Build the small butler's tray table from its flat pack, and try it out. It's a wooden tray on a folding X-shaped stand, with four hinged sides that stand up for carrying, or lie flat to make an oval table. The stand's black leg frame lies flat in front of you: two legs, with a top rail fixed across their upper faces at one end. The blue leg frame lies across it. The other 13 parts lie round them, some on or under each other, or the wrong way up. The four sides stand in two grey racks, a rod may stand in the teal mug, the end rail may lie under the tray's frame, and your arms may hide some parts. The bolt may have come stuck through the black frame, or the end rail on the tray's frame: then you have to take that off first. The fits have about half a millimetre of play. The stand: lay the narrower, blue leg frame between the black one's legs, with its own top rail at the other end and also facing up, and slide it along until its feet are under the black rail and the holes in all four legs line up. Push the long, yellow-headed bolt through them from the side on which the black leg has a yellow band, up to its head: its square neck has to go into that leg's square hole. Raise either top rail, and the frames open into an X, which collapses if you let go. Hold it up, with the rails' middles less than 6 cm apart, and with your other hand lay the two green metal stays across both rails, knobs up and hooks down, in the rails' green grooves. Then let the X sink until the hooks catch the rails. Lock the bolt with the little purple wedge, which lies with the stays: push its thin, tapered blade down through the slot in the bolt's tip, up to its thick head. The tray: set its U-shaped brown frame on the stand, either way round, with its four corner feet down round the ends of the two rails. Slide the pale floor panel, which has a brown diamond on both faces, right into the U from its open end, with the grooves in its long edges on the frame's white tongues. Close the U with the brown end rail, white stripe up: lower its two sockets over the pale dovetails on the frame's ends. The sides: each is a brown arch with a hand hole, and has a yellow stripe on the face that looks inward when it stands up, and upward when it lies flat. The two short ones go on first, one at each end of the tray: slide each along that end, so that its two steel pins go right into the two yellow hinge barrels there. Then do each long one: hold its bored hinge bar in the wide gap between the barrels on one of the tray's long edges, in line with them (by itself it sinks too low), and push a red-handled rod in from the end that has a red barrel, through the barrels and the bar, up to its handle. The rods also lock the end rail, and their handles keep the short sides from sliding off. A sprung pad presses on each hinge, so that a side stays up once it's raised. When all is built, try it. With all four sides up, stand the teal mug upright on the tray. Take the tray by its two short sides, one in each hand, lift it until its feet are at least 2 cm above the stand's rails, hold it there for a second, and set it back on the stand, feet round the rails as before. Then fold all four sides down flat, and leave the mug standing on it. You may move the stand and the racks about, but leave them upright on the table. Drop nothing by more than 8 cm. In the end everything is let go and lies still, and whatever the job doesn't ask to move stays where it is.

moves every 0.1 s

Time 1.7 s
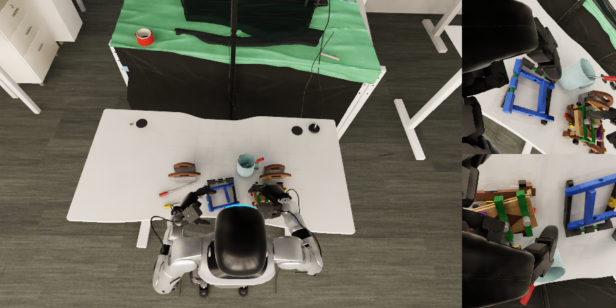C560 R538759341454586480445489583100e576733286 L491751334584555498488514402098e458734271

L502503505504505504460
L505507509508511509460
L506510512511515513460
L507511511510515514460
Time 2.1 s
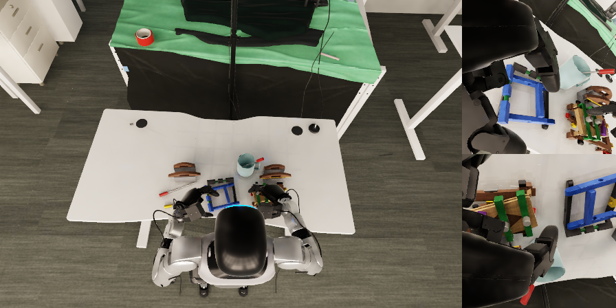C560 R538759341454586480445489583100e576733286 L492753338578563494475522406058e456734276

L507511511510515513463
L507511512510515513475
L506512512511516514487
L506512512511515514495
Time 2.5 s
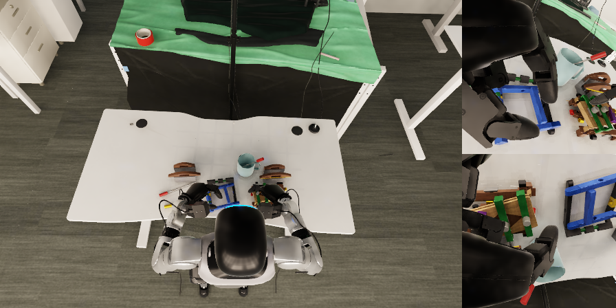C560 R538759341454586480445489583100e576733286 L495756343565575489454528415029e455734286

L505511512511515513500
L505510513511515513500
L505510513511515513500
L506510513511515514500
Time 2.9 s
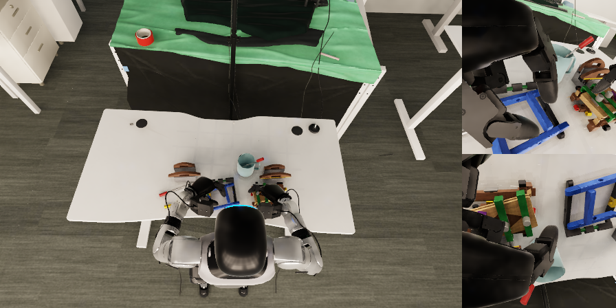C560 R539759341454586480445489583100e576733286 L497759347550586489435529430029e455732295

L506510513511515513500
L506510514511515513500
L506510514511515513500
L506510513511515513500
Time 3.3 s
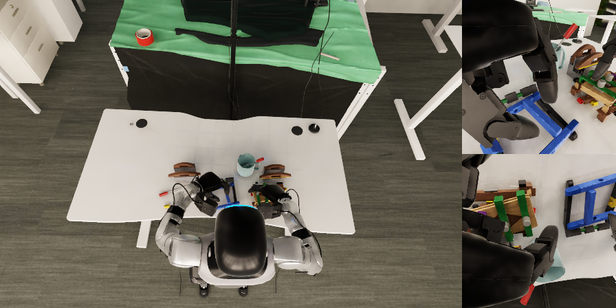C560 R538759341454586480445489583100e576733286 L500762352534594493419526447029e457730304

L503506509508509508500
L503505509507508507500
L504502510507508507500
L504502512508509508500
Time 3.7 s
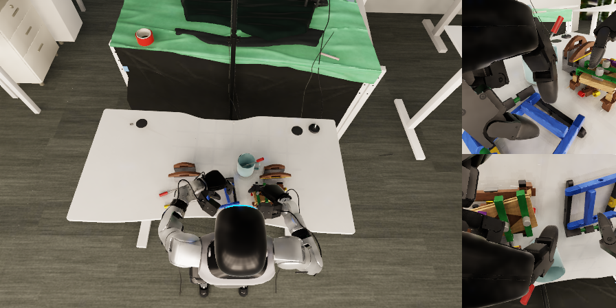C560 R539759341454586480445489583100e576733286 L501764355524597498411521459029e459728309

L502501508505505505500
L502501508505504504500
L503500510506505504500
L504500512507507505500
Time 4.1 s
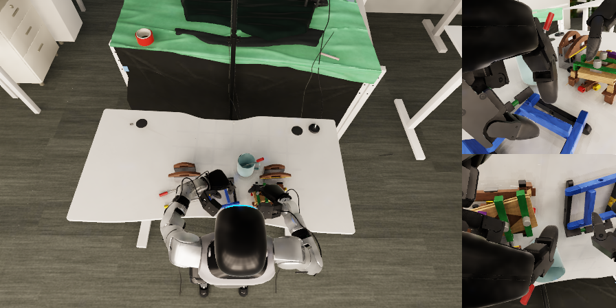C560 R539759341454586480445489583100e576733286 L502766356518598502407517467029e460726312

L504500511506507506500
L502499508504504504500
L501498506503502501500
L500496506
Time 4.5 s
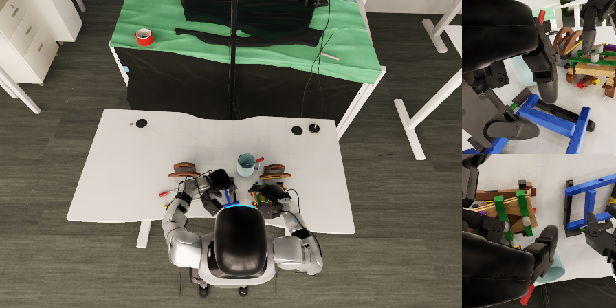C560 R539759341454586480445489583100e576733286 L503767357513599504405514473029e462725315

L500495506
L501494507
L501493507
L500495505
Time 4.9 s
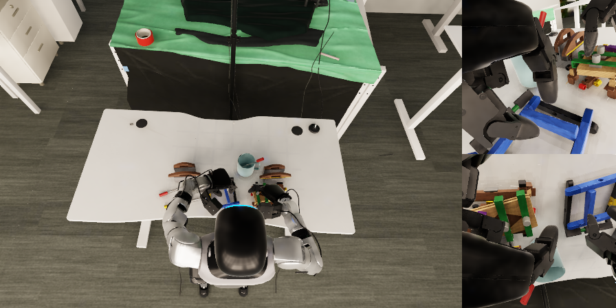C560 R539759341454586480445489583100e576733286 L503766358513599505405514473029e462724315

L500497503
L500497502
L500498502
hold
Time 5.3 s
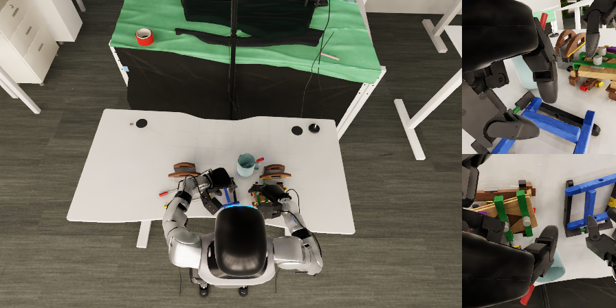C560 R539759341454586480445489583100e576733286 L503766359514599506405515473029e462724316

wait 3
L501505500
L501510500
L501515499499500501500
L500516497499501503500
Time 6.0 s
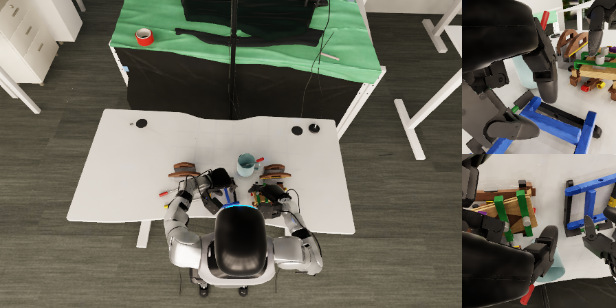C560 R539759341454586480445489583100e576733286 L504768359516599505406517472029e463724316

L500514497
L500512498
L500512498
L500512498
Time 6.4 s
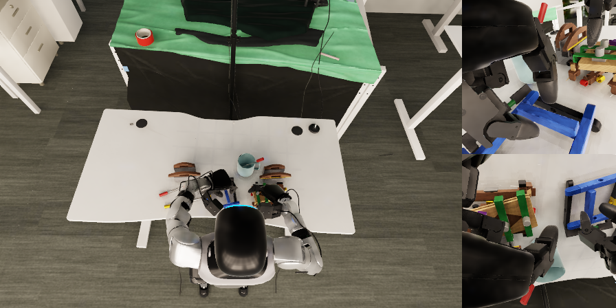C560 R539759341454586480445489583100e576733286 L504771359515599505405516472029e465724317

L500511498499501502500
L500508498
L499506497
L499504497
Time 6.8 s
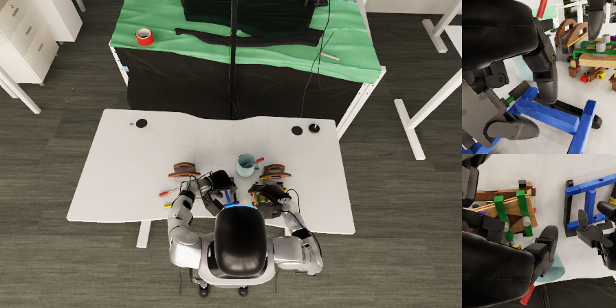C560 R539759341454586480445489583100e576733286 L504773359515599505406516471029e466724318

L499503498
L500503497
L500503497
L500502498
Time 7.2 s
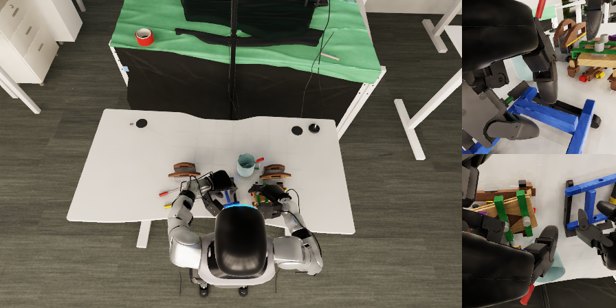C560 R539759341454586480445489583100e576733286 L504773359514599505405515472029e467724318

L499503498
L499502499
hold
hold
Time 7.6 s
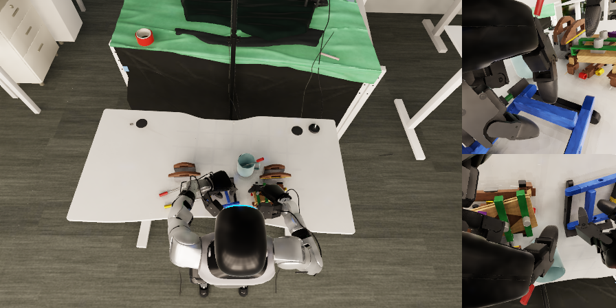C560 R539759341454586480445489583100e576733286 L504774359513599504405514472029e467724318

hold
hold
L500500500500500500473
L500500500500500500473
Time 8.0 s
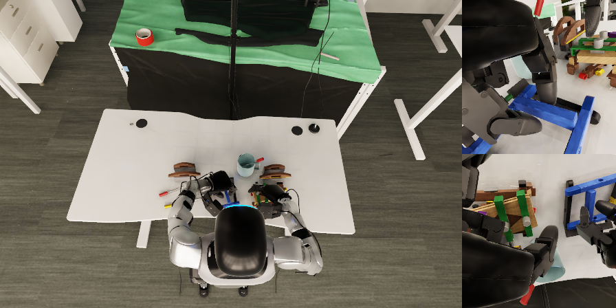C560 R539759341454586480445489583100e576733286 L504774359513599504405514472016e467724318

L500500500500500500482
L500500500500500500491
L500500500500500500491
L500500500500500500491
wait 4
R504496507498503499500 L500493500
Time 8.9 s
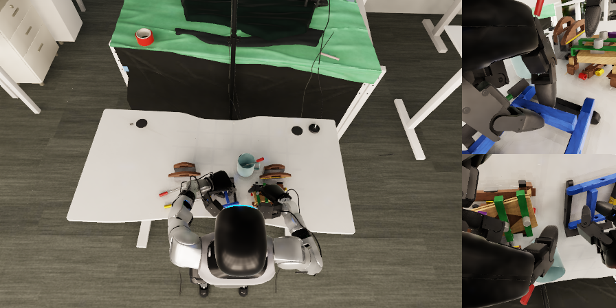C560 R539759341454586480445490583100e576733286 L504774359513599504405514473012e466724318

R508491515495506498500 L500487500
R511487521493508497500 L500478501500495499491
R512486522493509497500 L501472503501489498491
R513487522493509497500 L501473504502483497491
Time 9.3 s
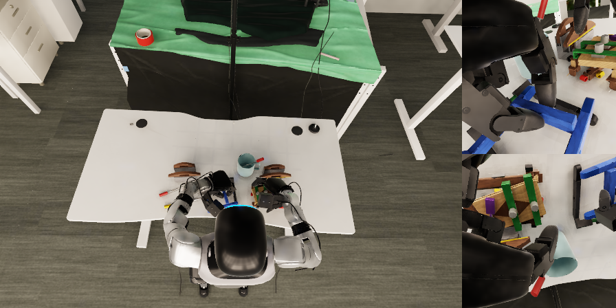C560 R541755348455586477451497587100e576732292 L503769357510599503406511466012e463727313

R514487522493509497500 L502475506503479498491
R515488522492509496500 L500479506503477499491
R515488522492510496500 L498482507503476499491
R511492514495507497500 L498486506503477499491
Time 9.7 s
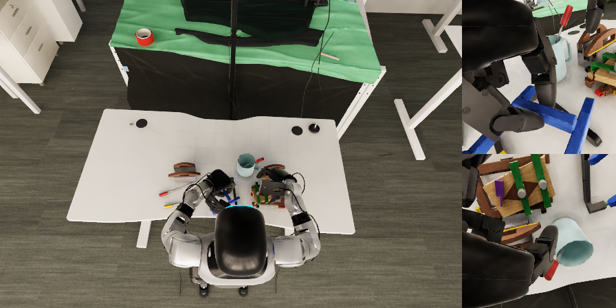C560 R545751355456586474460506591100e576731299 L502764357509599507418511444012e461732305

R507497507497504499500 L496491506504476501491
R504499502 L496493505504476501491
R503498502 L495495505503476502491
R503497503 L495495504503477502491
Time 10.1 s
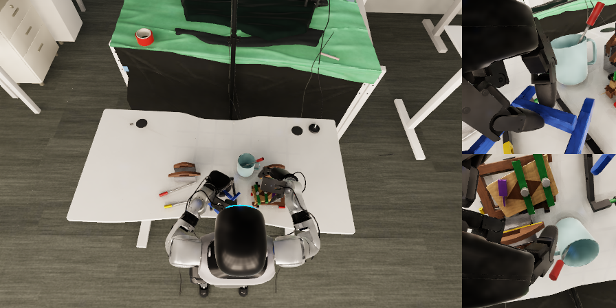C560 R546751355456586473461509592100e576730300 L501763357506599510436512424012e465736299

R503497503 L494496504503476502491
R502497503 L495496502503476502491
R501498501 L496497502503477502491
L496497501503478502491
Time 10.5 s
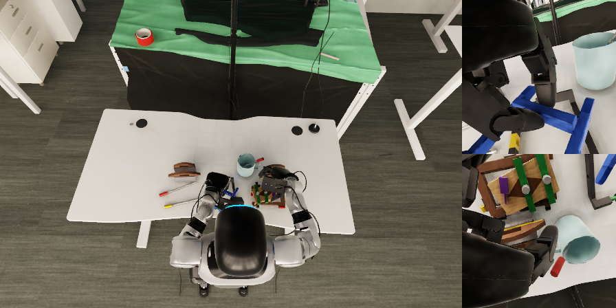C560 R546750356456586474462508592100e576730301 L500763357501599513459512410012e471738296

L496498501502478503491
Re500500500 L497498500502485502491e511502497
L497501500502485503491
Re500500500 L498502499501491502491e505500499
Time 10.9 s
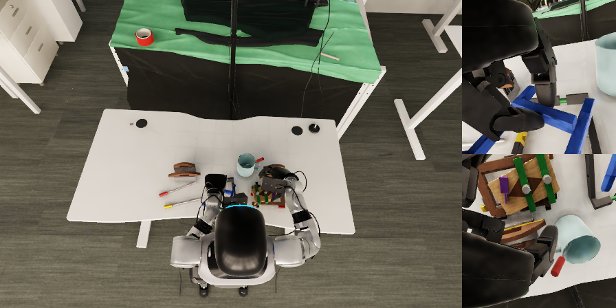C560 R546750356456586474462508592100e576730301 L498763357497599513478512403012e475739295

Re500500500 L501500499502495501491e501500501
Re500500500 Le494499503
L502500500502493501491
Re500500500 L503499500501493500491e506500502
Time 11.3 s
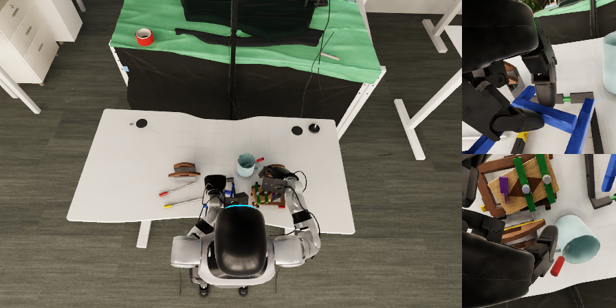C560 R546750356456586474462508592100e576730301 L498764357495599513485512402012e475739295

Re500500500 L502499500502495501491e502499503
Re500500500 L500497501502499502491e495498505
Re500500500 L502498500e494498505
L503504499501494500491
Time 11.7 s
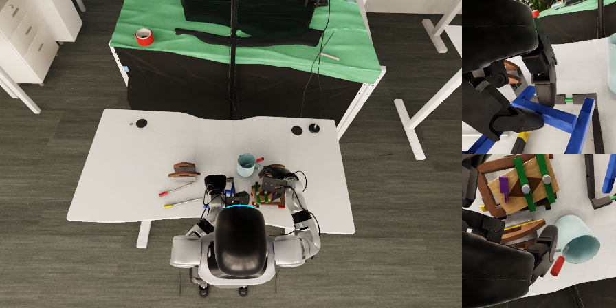C560 R546750356456586474462508592100e576730301 L497764357493599513489512401012e475738297

Re500500500 L503504499502494500491e505500501
Re500500500 L501502500502496501491e502499503
Re500500500 Le495498505
L500503500501494501491
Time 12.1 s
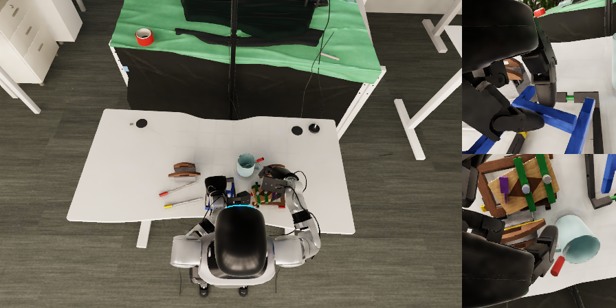C560 R546750356456586474462508592100e576730300 L497766357492599513494513401012e476738297

Re500500500 L501503500501494500491e504499503
Re500500500 L501502500501496500491e501499504
L500501501502497501491
Re500500500 Le500499504
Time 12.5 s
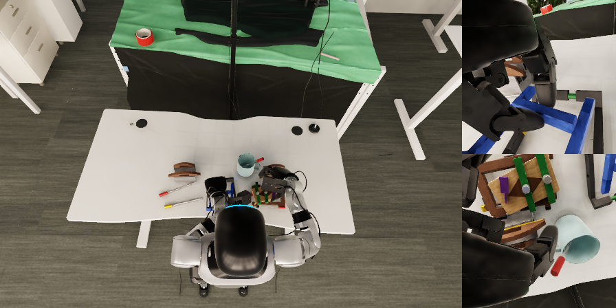C560 R546750356456586474462508592100e576730300 L498767356492599513500513401012e476738299

Re500500500 Le499498505
L500501501501497501491
Re500500500 L500501500501497501491e501499503
L500504500501495501491
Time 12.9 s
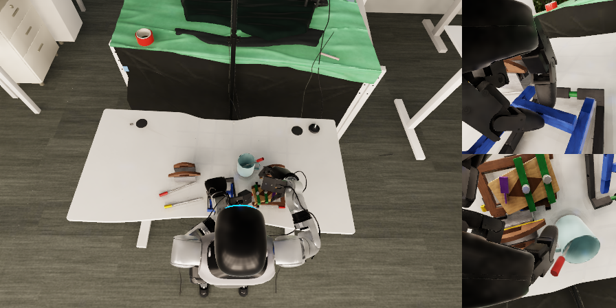C560 R546750356456586474462508592100e576730300 L498768356491599512504513401012e477738300

Re500500500 L500502501502497501491e502499503
Re500500500 Le500498504
L499501501501497501491
Re500500500 Le502499503
